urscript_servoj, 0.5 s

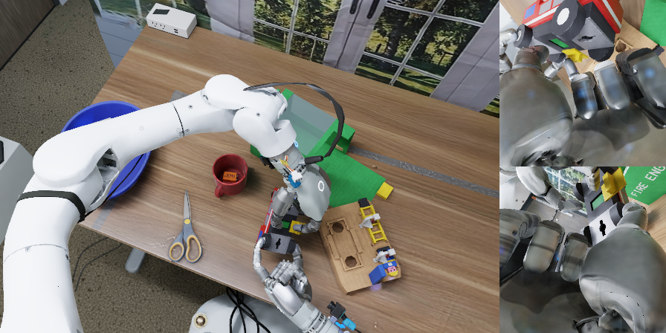R joints -31 -56 -88 -107 -153 -44 4, 387 42 147, 96 25 14, 29 -85 -43, 67, tips -66 -124 235, -63 -206 236, -23 -142 136, -2 -144 133, 17 -151 126. L joints -21 39 85 -84 2 -52 -55, 420 44 178, -14 32 -94, 32 -88 -35, 25, tips -77 146 218, -77 179 219, -45 148 126, -24 150 123, -4 157 116. Camera 111 14 1034, 43 16 -89, 35 -94 0
servoj([-0.5423, -0.9806, -1.5385, -1.8744, -2.6707, -0.7681, 0.0782]) # right
rq_move(73) # right
set_thumb([-0.066, -0.124, 0.235]) # right
set_index([-0.063, -0.206, 0.236]) # right
set_middle([-0.023, -0.142, 0.136]) # right
set_ring([-0.002, -0.144, 0.133]) # right
set_little([0.017, -0.151, 0.126]) # right
servoj([-0.3667, 0.6875, 1.4850, -1.4669, 0.0275, -0.9015, -0.9537]) # left
rq_move(187) # left
set_thumb([-0.077, 0.146, 0.218]) # left
set_index([-0.077, 0.179, 0.219]) # left
set_middle([-0.045, 0.148, 0.126]) # left
set_ring([-0.024, 0.150, 0.123]) # left
set_little([-0.004, 0.157, 0.116]) # left

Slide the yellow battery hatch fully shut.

rq_move(190) # right
servoj([-0.3857, 0.6495, 1.4822, -1.5604, 0.1202, -0.8351, -0.9695]) # left
rq_move(181) # left
